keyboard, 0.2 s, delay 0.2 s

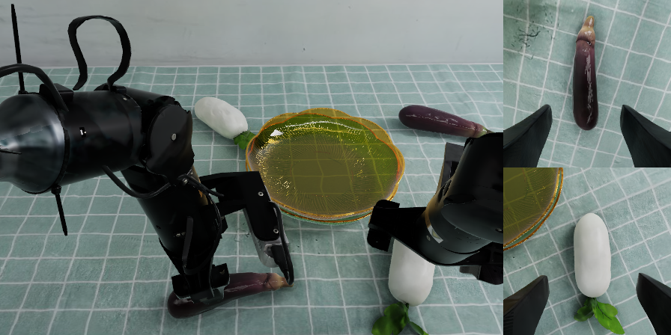R 201 424 280, 14 91 38, 93 1 -36, 86. L -57 429 259, 13 99 4, 26 0 -97, 68. Camera 521, -1 71 70, 100 1 0

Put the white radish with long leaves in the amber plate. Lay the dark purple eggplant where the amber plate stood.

R> d5 f24 w10 L> d2 f26 w1
